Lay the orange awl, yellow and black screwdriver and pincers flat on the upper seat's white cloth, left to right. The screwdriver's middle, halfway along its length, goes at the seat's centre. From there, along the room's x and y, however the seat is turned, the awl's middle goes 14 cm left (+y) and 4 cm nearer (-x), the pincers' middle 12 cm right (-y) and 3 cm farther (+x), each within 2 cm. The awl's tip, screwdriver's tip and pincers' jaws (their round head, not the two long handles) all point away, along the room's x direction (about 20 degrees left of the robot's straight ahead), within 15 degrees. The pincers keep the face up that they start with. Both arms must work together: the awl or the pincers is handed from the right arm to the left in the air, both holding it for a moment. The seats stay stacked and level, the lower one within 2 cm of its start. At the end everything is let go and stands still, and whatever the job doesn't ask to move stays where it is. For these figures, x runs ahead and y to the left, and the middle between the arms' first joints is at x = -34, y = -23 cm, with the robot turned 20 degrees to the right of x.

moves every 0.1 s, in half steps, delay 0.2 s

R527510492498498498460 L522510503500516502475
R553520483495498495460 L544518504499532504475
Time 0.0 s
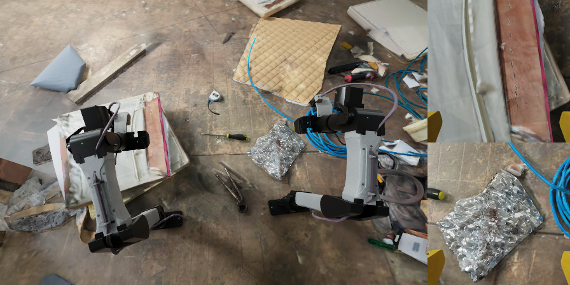C565 R598651344495588547599498514094 L421651327496589545599498512094

R572530476493494493460 L562522507501546504488
R571532472493490493474 L570514508505554505500
R569532471493486493486 L576508507507558505500
R565528471495484495500 L580508505510560503500
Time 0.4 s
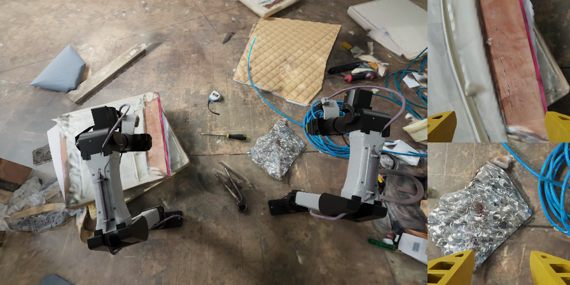C565 R610655341500590543599496510032 L428656328502591541600500495070

R564528473495482495500 L582508504510560503500
R566532475493482495500 L583508502508558503500
R566536477493482495500 L585506502510558501500
R568538477493482495500 L585506502510558501500
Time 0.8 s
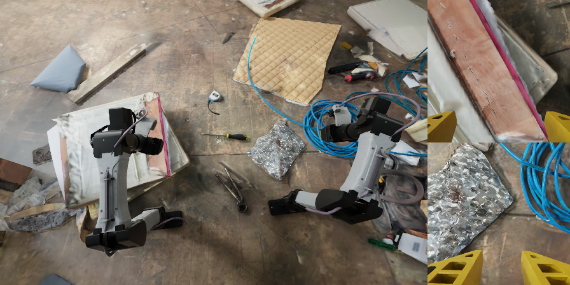C565 R621659337502592540599492512030 L438660329510591540596502470070

R570536478493484495500 L585508498508558501500
R570534480493484495500 L585508498508558501500
R570536480493484495500 L587510496506558501500
R572536480495484495500 L587514496506560501500
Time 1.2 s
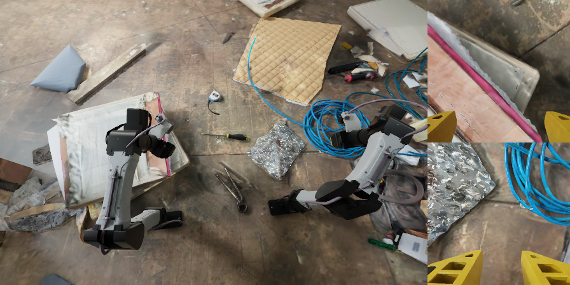C565 R636665332504594534598490516030 L452662329520591537581506442070

R572536478495486493500 L590518494504560499500
R570536478493486495500 L588518492504558499500
R570536476493486495500 L590518489504558499500
R574536476493486495500 L591518485504558499500
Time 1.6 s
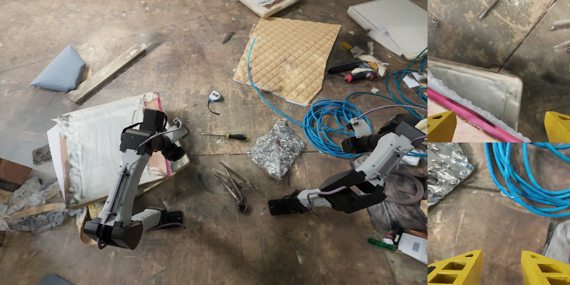C565 R649670328507595531597487520030 L465666328528591531561508421070

R578532477493488491500 L590520480504558499500
R580526477493488489500 L590522478502558498500
R584522476493488489500 L588522476502558498500
R586520476494490487500 L590522474502558498500
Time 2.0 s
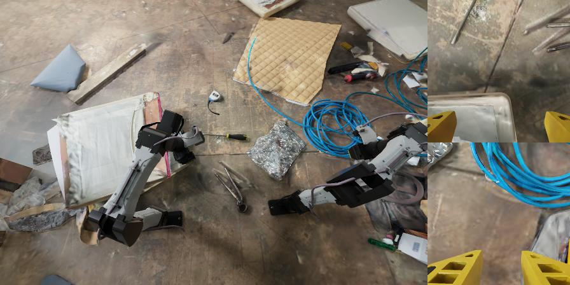C565 R661677324507596526596487524030 L479669326534591523536510407070

R586520476494490487500 L589522472505558497500
R585520474491490489500 L587522468505558497500
R587520474491490489500 L584524463505558497500
R589522472492490487500 L583528459503558496500
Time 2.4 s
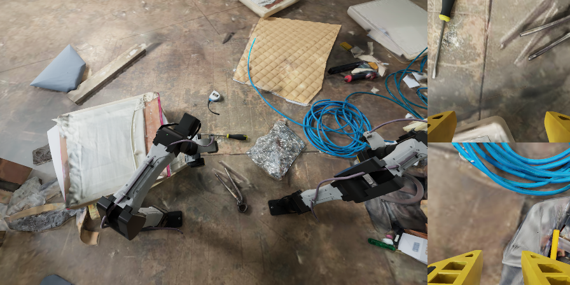C565 R674682320510597523595484527030 L492674322538592514508511401070

R589524472491492489500 L581532457503558496500
R587522472491492489500 L579534455501558496500
R589522472491492489500 L575536452501558496500
R587524472491492489500 L574538450501558496500
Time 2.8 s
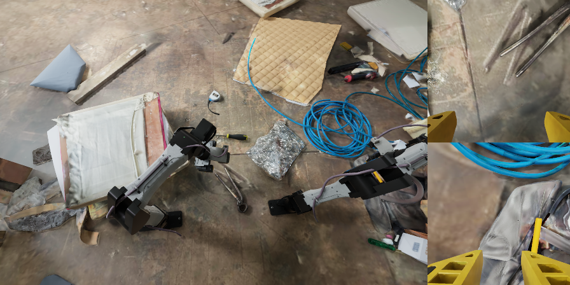C565 R687687316513597519593481531030 L504679316539592504480513403070

R589524470491492489500 L570538447501558496500
R587526470491492489500 L567542443501558496500
R562514478493494491500 L563544442501558494500
R534504487495496493500 L559546440499558494500
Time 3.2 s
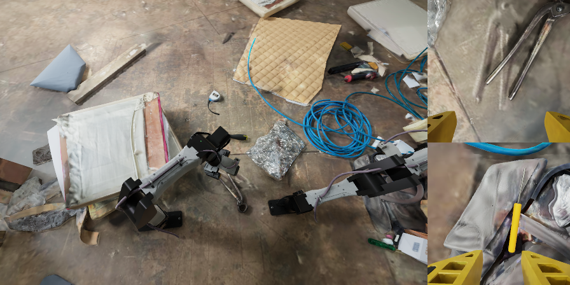C565 R699692312516597516592479534030 L513686310537593495457513411070

R517494494499496496500 L553546443499554496500
R513492496 L546540448499548494500
R513494496 L537534455497540493500
R511498495 L525520467497528493500
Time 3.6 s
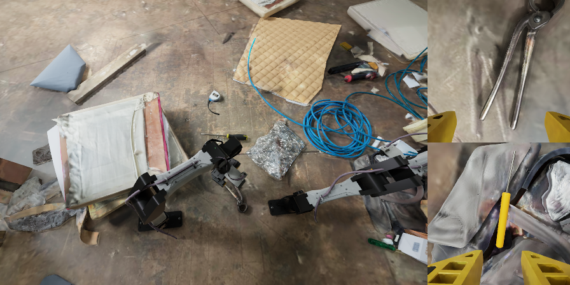C565 R703693310518597514591478536030 L522695301534593486433513427070

R507498495 L522516471497524493500
R503502496 L520516471497522493500
L520518471495522495500
L518518470494520497500
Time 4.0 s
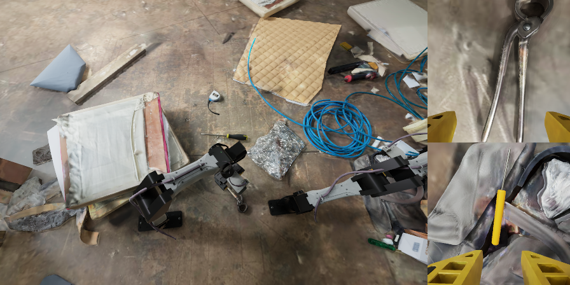C565 R705693310519597514590477537030 L524697298533593483425514435070

L518516474495518495500
L520512475495518495500
L517512476495516495500
L517512476495516495500
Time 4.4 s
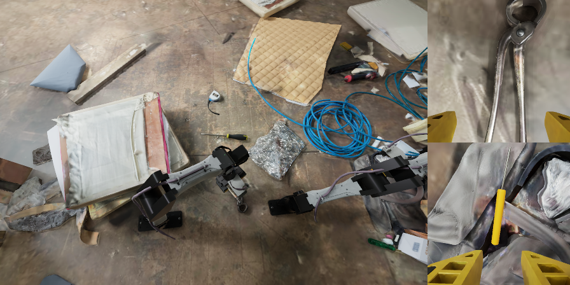C565 R705693310519597514590477537030 L525700295530593481420514441070

L517506480495512493500
L515504482495510493500
L510502483493508495500
L510502483493506495500
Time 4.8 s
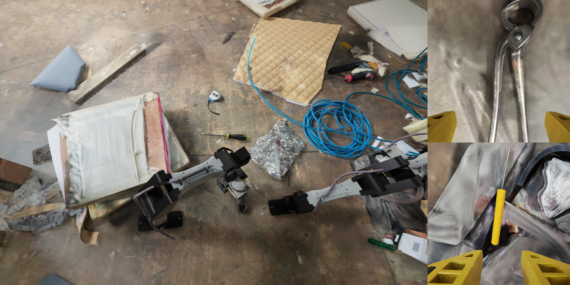C565 R705693310519597514590477537030 L526702294530593480418514445070

L510502485493506495500
L510502485493506495500
L508502487494506497500
L505500491
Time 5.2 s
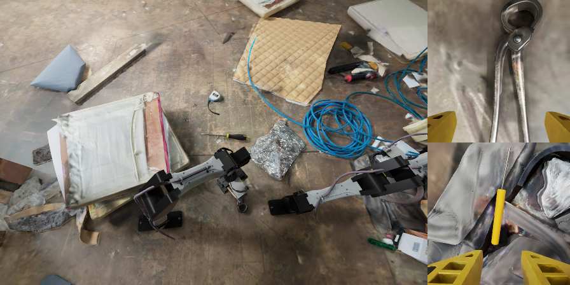C565 R705693310519597514590477537030 L527702293531593478417514446070

L503500496
L502498500
hold
hold
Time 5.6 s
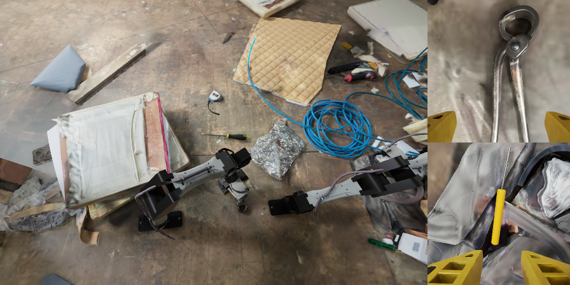C565 R705693310519597514590477537030 L527702292531592476416514447070

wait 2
R504514503498510502500 L507518497497498504500
R508528503493520503500 L512538490493496509500
R512544504491526505500 L514554484492496511500
R514552504489528505500 L517558480492496513500
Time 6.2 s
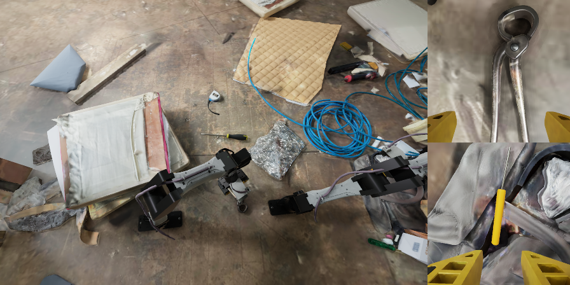C565 R705694310519597514591478535030 L528704292530592475416513447070

R515552506490522503500 L513558478492498513500
R510550512492514503500 L509560477492500513500
R507536511494508501500 L506540487495498507500
R505532511494504501500 L506532489497498508500
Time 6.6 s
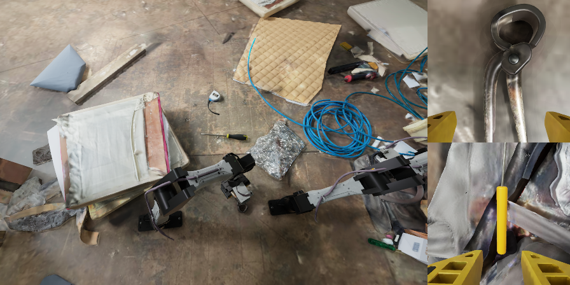C565 R707703309515599507596483524030 L531715288522593470415504448070

R505530511494502501500 L504530486497498506500
R503534510494500501500 L504534484497500508500
R503530510 L502528488497500508500
R500524512496500501500 L499518494497498506500
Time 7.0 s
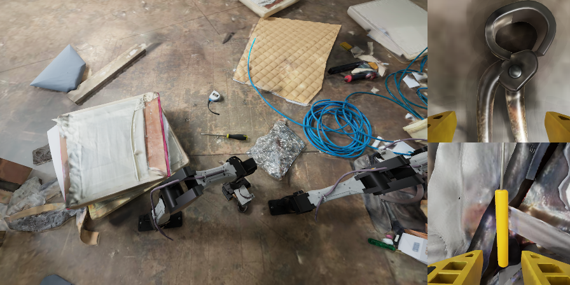C565 R708708309513599506596486522030 L532720286519593468414501449070

R496526512493500503500 L500506500
R497530510493500503500
R499526510
R500520512
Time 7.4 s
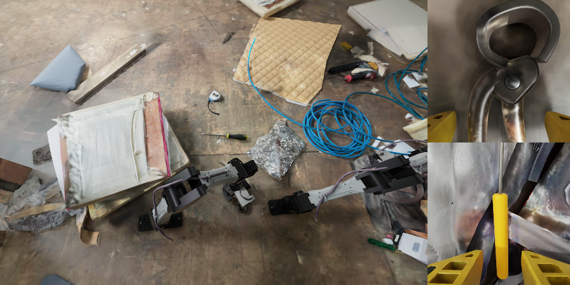C565 R708712309511599505597488522030 L532722285518593467414499450070

R500522512496498501500
R497522510
R497518510
R497508510
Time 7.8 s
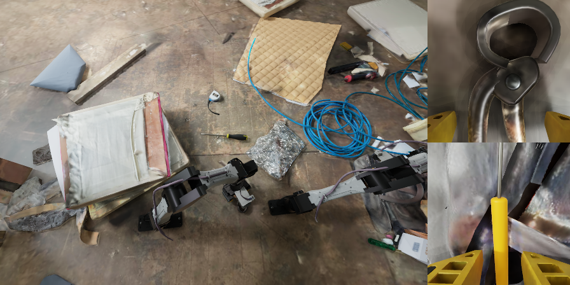C565 R709713309511599505597488522030 L532722285518593467414498449070

R497508510
R497508510
R497508510
R495506509
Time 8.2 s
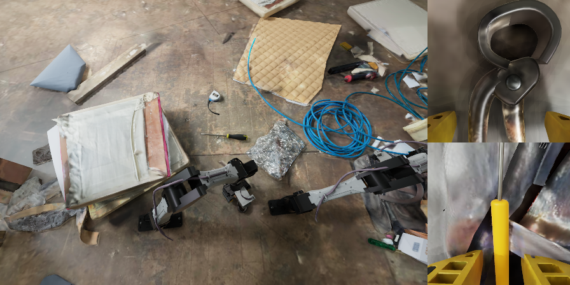C565 R709714309511599504597488522030 L532722285518593467414498448070

R495506507
R495506507
R495506507
R495506505
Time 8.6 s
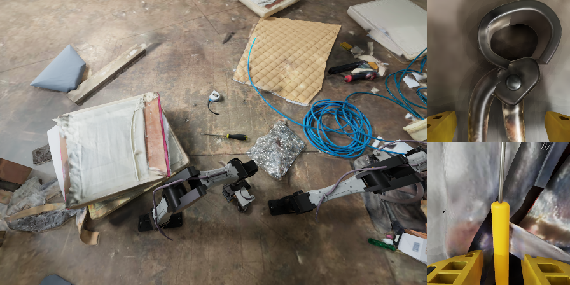C565 R709714309512599502597488523030 L532722285518593467414498448070

R495506505
R495506505
R495506503
R495506503
R495504503
R496504501
R496504501
R496504501
R496504501
R496504501
R496504501
R496502499
R496502499
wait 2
R498502500500500500470 L500502500502500500460
R498502500500500500470 L500502500502500500460
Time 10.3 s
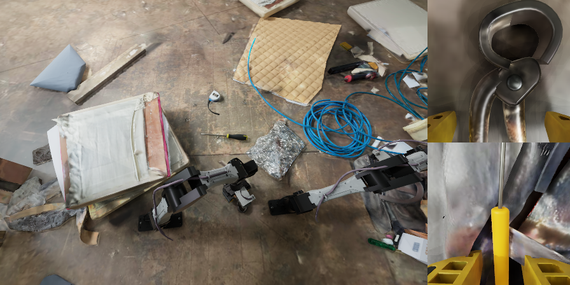C565 R709715310511599503597488523030 L532722285518593467414498448070

R506498499499502496490 L496502497500500502460
R506496499499500496490 L496500497500500500460
R506494499499500496490 L496500497500500500460
R506494499 L497500495500500500461
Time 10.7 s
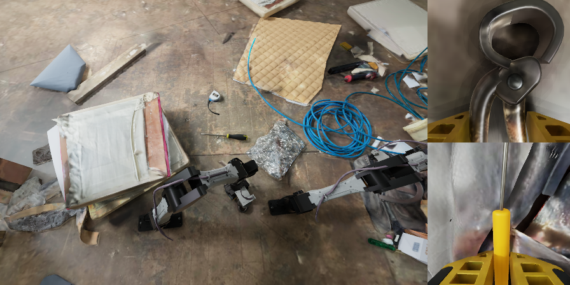C565 R707716310510599503597490523011 L532722285518593468415499448040

R502470498499500494490 L496480497500498498490
R501446496501500490490 L496460497503496494490
R499418496502500488490 L498434500505494491490
R497392495502500484490 L499410504508492485490
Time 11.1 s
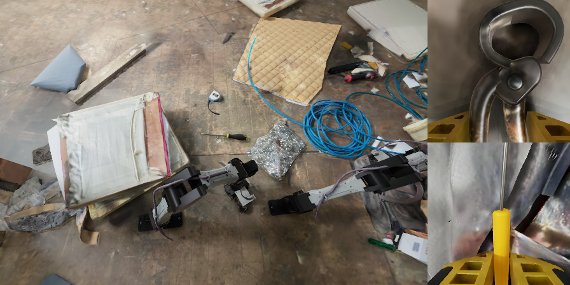C565 R707716310510599504597490523011 L532722285518593468415499448040

R500364498503500482490 L502390516508486483490
R510346499505500478490 L506378527507482481490
R527340496506502475490 L507378539504476482490
R528340490504504474490 L512378556505472480490
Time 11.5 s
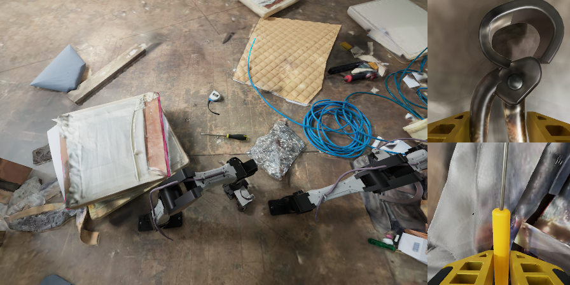C565 R704708311507600504597493524011 L529716286516594471417497444040

R528372488501504476490 L515378563507470481490
R526412486501504478490 L514384557507474481490
R516446484500504484490 L516392545507478479490
R513456482498504488490 L514408532507484479490
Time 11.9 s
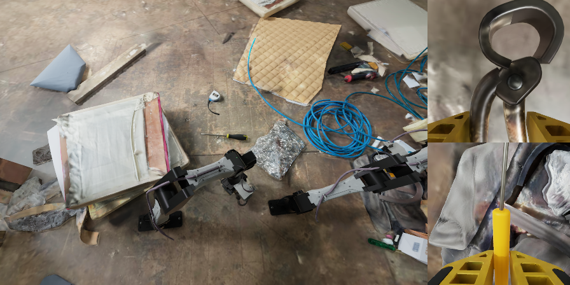C565 R706693312512599506596487524011 L528707293518595474425496434040

R511456481498504488490 L512412528507486479490
R511456481498504488490 L511412526505488480490
R513458482498504488490 L512410526507488479490
R510462483497504490490 L514412528507488479490
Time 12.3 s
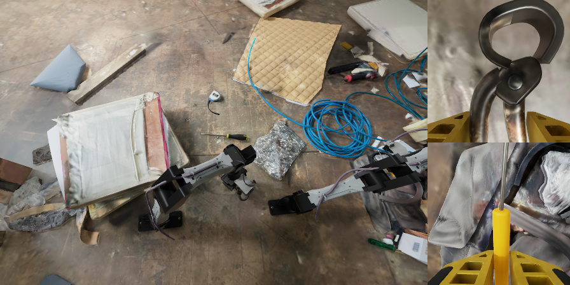C565 R706692312513599506596486524011 L527703296518595476430495429040

R508468487497502490490 L513416524507490479490
R504478488499502494490 L511416524507490479490
R501486490 L511418524507490479490
R501498492 L509420521505492480490
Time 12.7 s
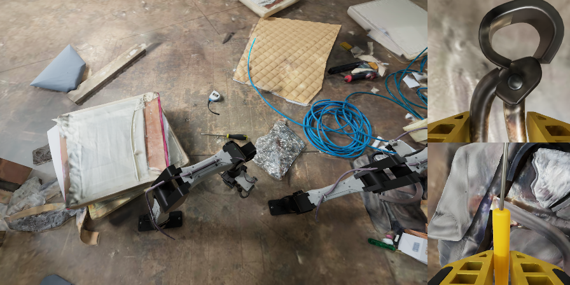C565 R707688311517598505596482524011 L528700299520595477432496426040

R503504494 L512424518505494478490
R500504498 L512430514507494479490
R500504500 L511436510505496480490
R500504502 L511436510505496480490
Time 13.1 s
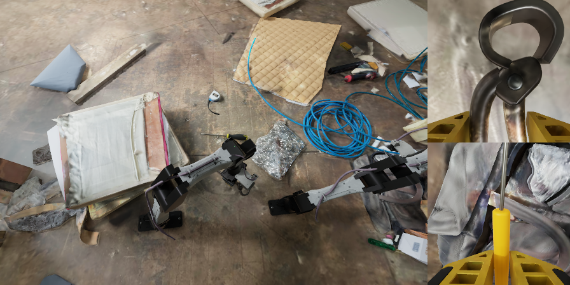C565 R707687310518598505596482523011 L527699300520596478434496425040

R500504502 L511436508505498480490
R502504502 L511440506505498480490
R500504502 L510452501502498484490
R500504502 L507472497499500490490
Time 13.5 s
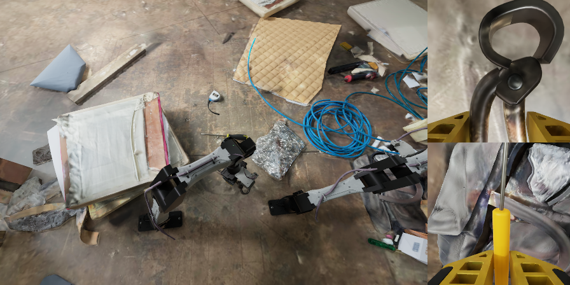C565 R707687310518598505596482523011 L528695301523595480435500424040

R500506502 L503494496
R500506502 L500506498
R500506502 L500508500
R500506502 L498508500
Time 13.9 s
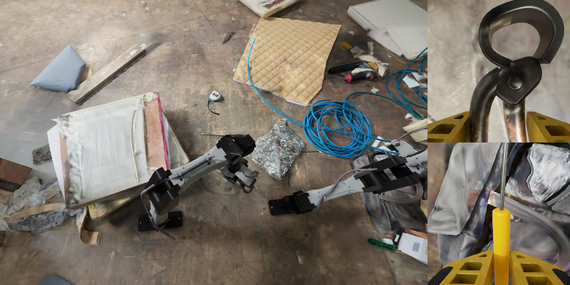C565 R707687310518598505596481523011 L529690301529594481435505424040

R500506500 L498508500
R500506500 L498508500
R500506502 L498508500
R500506502 L498508500
R500504502 L498508500
R500504502 L498508500
R474502514504500501490 L487488518499488504490
R448498527506502501490 L478470539499476504490
R420490535510504503490 L470452558502464502490
R412466548512504498490 L472442569504460499490
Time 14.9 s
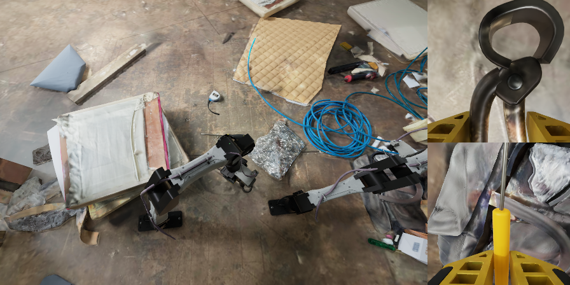C565 R705690310515599504596484522011 L526689302527594480439501421040

R410456552517504496490 L464444566506458501490
R410462548516506500490 L461444565506456501490
R409472544516506504490 L455444564508456501490
R409478544518506504490 L451440564508454501490
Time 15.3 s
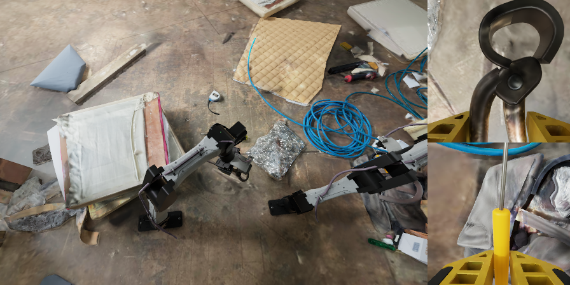C565 R693687316515599508596484521011 L521683311530594484454500411040

R407478543517506506490 L445442561510454501490
R407476541517506506490 L441440560510452499490
R406476539517504508490 L435444558510452499490
R404478537519504511490 L432446555510452499490
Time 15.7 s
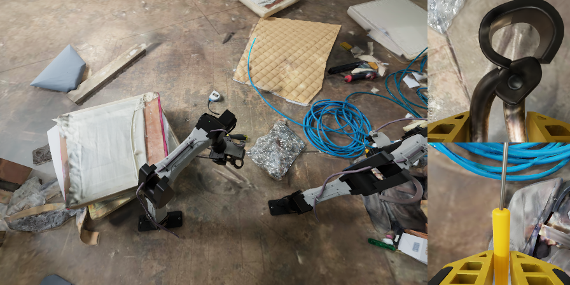C565 R680685321511598514597486519011 L513678321531595491477498403040

R402478535518504513490 L428448550512452500490
R400480532518504515490 L427452548512450502490
R397480532518504517490 L423456546510450501490
R395482528515504520490 L421462543510450501490
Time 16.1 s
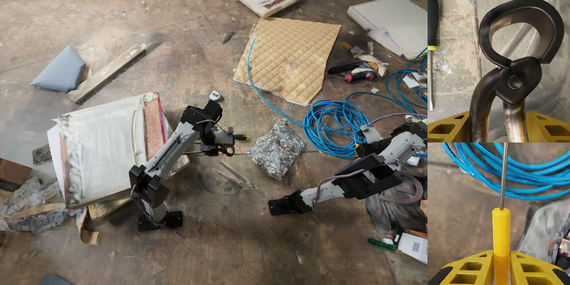C565 R665681327507597522598489517011 L501672331532595501505499400040

R395482526515504522490 L417468541510448501490
R396482524517502523490 L416472537510448503490
R394484521517502525490 L415480532508448503490
R392482521516502527490 L413488532505448505490
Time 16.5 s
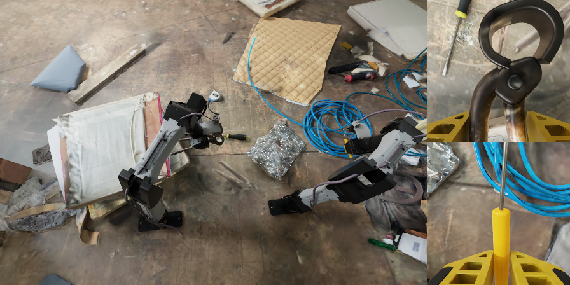C565 R651679331498596528599497516011 L488668338531594511531501405040

R392482519514502528490 L411496530503446505490
R392482519514500530490 L409498530505446505490
R393482517514500532490 L408498525505446505490
R391482515513500534490 L408498523505444505490
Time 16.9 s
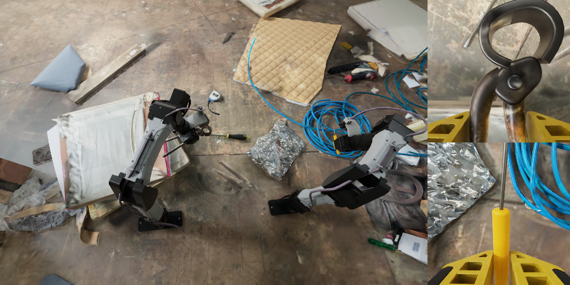C565 R638676334489594533598506517011 L476667343527594518552501415040

R389482513511500536490 L408498521505444505490
R389480513511498538490 L408500519503444505490
R389480511509498540490 L406502519503444505490
R390480509508498542490 L406504519505444505490
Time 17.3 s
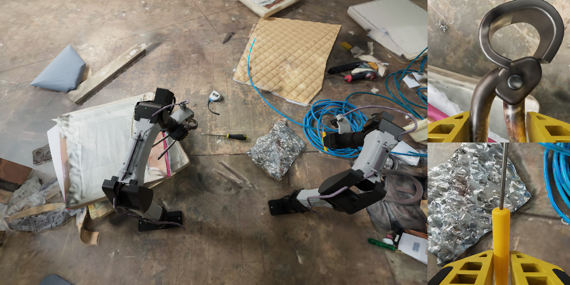C565 R622673337473589538596521519011 L461668348521594526576501435040

R390478509506498543490 L406502519505444505490
R390478509504496543490 L405502517503444505490
R390478507502496545490 L404500519503444505490
R388478504500496546490 L404504519503444507490
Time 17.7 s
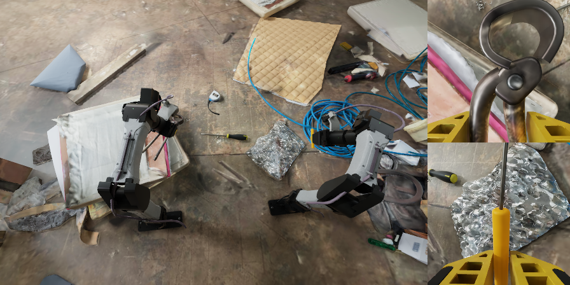C565 R607671340457581539590537523011 L447669351514594531591500459040

R390476505500496546490 L406506521501444506490
R390474505498494546490 L406508525501446506490
R392472507498494544490 L403510529499446506490
R392474505496494544490 L400506536501446506490
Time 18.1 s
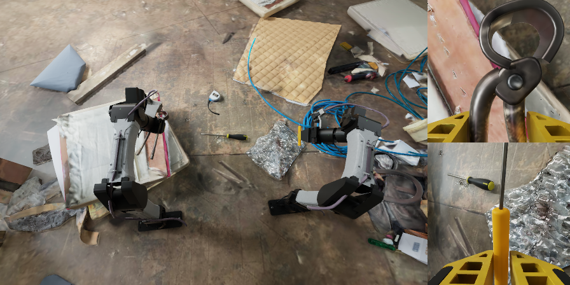C565 R591668341440571536580554526011 L433669353506594535599500485040

R393474501492494543490 L400498538503446507490
R395474497490494545490 L400492538505448507490
R396474495488494543490 L400490538503450508490
R396474493484492542490 L400492536503450508490
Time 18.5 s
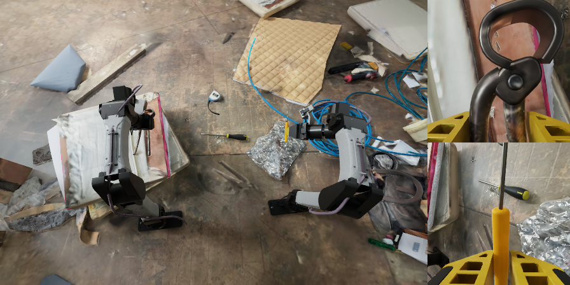C565 R576665345427560533568567529011 L419671357498594534599498511040

R396474489482492542490 L400500534501452508490
R399476488480492540490 L400506532499454508490
R406480483477492537490 L417520531499462508490
R418482478475492533490 L434530527499472510490
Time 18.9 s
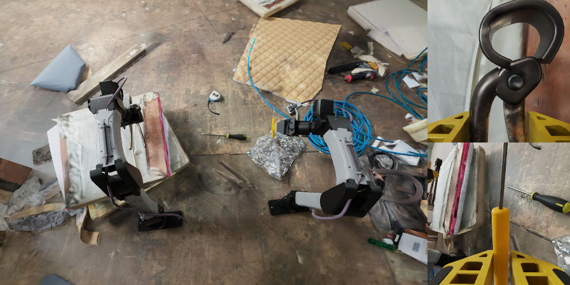C565 R561662348416547528554578532011 L406671363492594533594497533040

R432486478476492527490 L450532523499480510490
R455492477481494520490 L463520519501486510490
R461494478484494516490 L471520516499490510490
R464498481486494512490 L474524512499492510490
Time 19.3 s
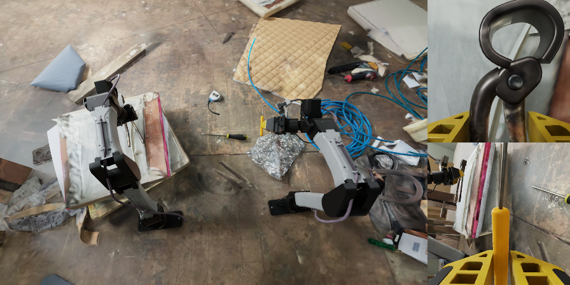C565 R550660348410538522543586528011 L399676366489594532590496543040

R462496481488494512490 L476530513497494510490
R468498481490494511490 L477536509495494509490
R471502480490494511490 L479540503493494509490
R473500480491494509490 L479542503493494509490
